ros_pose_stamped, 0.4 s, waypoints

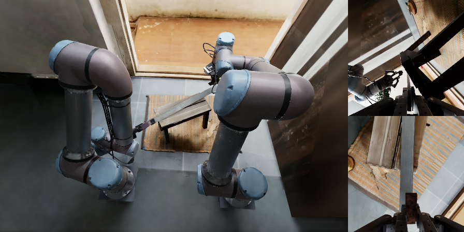R 578 -184 275, 3 -3 -100, 80 60 0, 18. L 326 154 221, 58 -81 0, 41 30 -86, 7. Camera -133 19 1153, 47 2 -88, 6 -100 1
right_pose: {position: {x: 0.5782, y: -0.1839, z: 0.2751}, orientation: {x: 0.446, y: 0.895, z: -0.008, w: 0.022}}
right_gripper: {position: 0.0178}
left_pose: {position: {x: 0.3260, y: 0.1542, z: 0.2208}, orientation: {x: -0.030, y: 0.708, z: -0.591, w: 0.384}}
left_gripper: {position: 0.0074}

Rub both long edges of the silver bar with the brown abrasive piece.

right_pose: {position: {x: 0.5793, y: -0.1781, z: 0.2769}, orientation: {x: 0.442, y: 0.897, z: 0.002, w: 0.002}}
right_gripper: {position: 0.0000}
left_pose: {position: {x: 0.3270, y: 0.1543, z: 0.2198}, orientation: {x: -0.329, y: 0.627, z: -0.700, w: 0.093}}
left_gripper: {position: 0.0004}
